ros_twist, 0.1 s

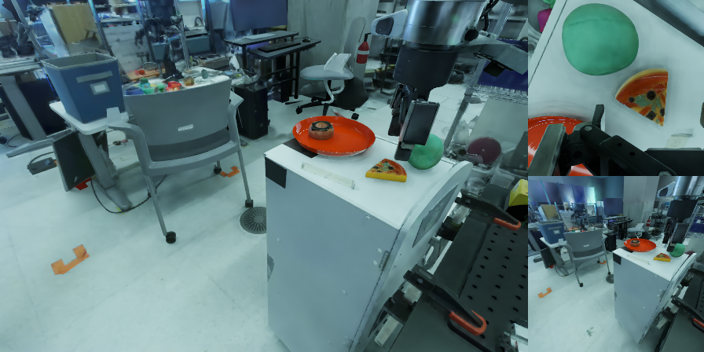R 474 24 455, 1 1 -100, -54 84 1, 88. Camera 330 464 687, 61 -53 -59, -67 -74 -2

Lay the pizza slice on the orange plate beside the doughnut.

twist: {linear: {x: -0.001, y: -0.001, z: -0.047}, angular: {x: 0.00, y: 0.00, z: 0.00}}
gripper: {position: 0.088}
